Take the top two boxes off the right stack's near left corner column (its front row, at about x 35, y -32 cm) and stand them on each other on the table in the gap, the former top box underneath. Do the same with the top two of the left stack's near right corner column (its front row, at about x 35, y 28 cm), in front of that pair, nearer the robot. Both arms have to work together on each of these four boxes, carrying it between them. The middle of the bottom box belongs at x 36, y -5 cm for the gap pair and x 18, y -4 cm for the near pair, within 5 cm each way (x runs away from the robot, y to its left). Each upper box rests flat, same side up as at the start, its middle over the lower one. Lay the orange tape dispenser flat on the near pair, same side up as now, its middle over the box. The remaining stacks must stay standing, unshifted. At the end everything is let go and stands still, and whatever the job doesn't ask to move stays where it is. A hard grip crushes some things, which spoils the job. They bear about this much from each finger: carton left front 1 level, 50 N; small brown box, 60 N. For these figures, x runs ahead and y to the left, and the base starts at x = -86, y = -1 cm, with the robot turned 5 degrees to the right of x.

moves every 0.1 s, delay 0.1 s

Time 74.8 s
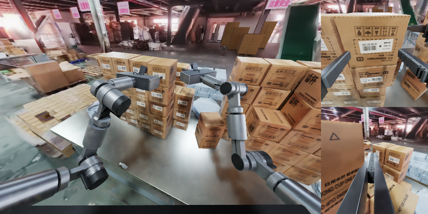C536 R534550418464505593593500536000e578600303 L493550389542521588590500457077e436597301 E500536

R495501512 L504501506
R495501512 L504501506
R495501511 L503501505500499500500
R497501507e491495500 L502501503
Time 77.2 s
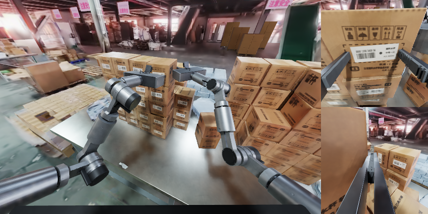C536 R526550429464505593593499536000e568593304 L498552397541521589591500459077e436594303 E500536

R497500498
R498500499
R498500499
R497500499
R497501499
R498501499
R498500499
R497500499
R497498497 L504498498
R496496494 L506496497
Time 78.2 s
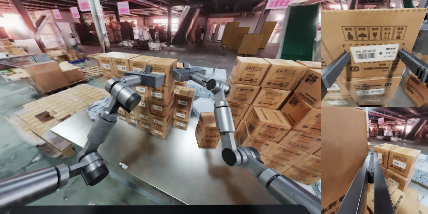C536 R526550429464504593593499536000e567593304 L498551397540521589591499459077e437594303 E500536

R498495494 L506495496
R500495494 L506494495
R501496494 L507495495
R501495494 L507495495
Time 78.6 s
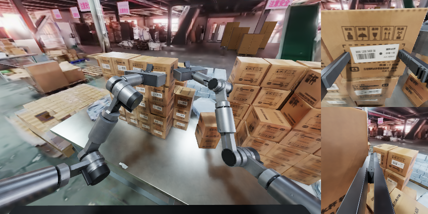C536 R528549427465505594594499535000e567593303 L499550396540521589591499459077e438592303 E500536

R501495494 L507494495e499493504
R501495495e494499498 L507494496e498493505
R499498496e494498498 L505497498
R496500497 L503499499
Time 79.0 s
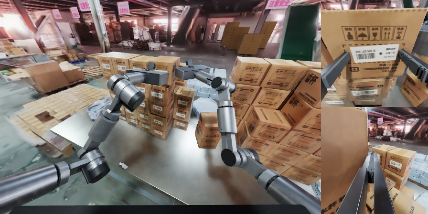C536 R530547426465505594594499535000e566593303 L501548394540521589591499459077e438590304 E500536

R496500499 L502499499
R496500499 L502499499
R496500498 L502500499
R496500498 L502500499
R496500498 L502499499
R496500498 L502499500
R500500494499500500500 L505499496
R504500490499501500500 L507499493500502500500
R504500489500501501500 L508499492500503500500
